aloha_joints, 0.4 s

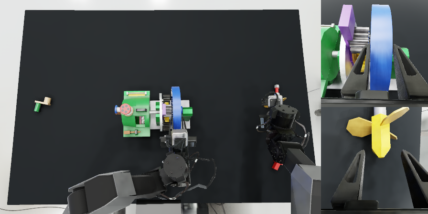R joints -6 90 -54 -9 -23 -18, 411 -432 69, 51 -47 -72, -4 -85 52, 44. L joints -70 119 -76 -57 70 11, 374 -49 174, 93 1 -37, 1 -100 2, 26. Camera 325 3 853, 14 0 -99, 0 -100 0
[-1.228, 2.085, -1.330, -0.999, 1.213, 0.188, 0.28, -0.100, 1.572, -0.936, -0.155, -0.406, -0.316, 0.47]

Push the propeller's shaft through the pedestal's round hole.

[-1.227, 2.091, -1.296, -1.028, 1.212, 0.186, 0.00, -0.100, 1.572, -0.936, -0.155, -0.406, -0.316, 0.47]
